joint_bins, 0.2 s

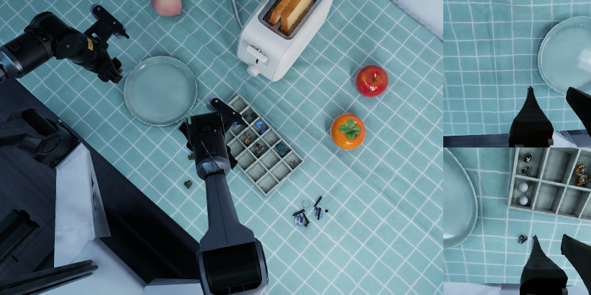R joints 51 110 -78 1 62 46, 220 -7 65, -2 -2 -100, 8 -100 1, 35. L joints 0 66 -41 -2 57 1, 214 289 122, 23 -1 -97, -4 -100 0, 49. Camera 113 -146 1030, 14 13 -98, 66 -75 -1

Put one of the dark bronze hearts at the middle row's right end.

142 134 127 127 123 144 91 128 128 128 128 128 128 128
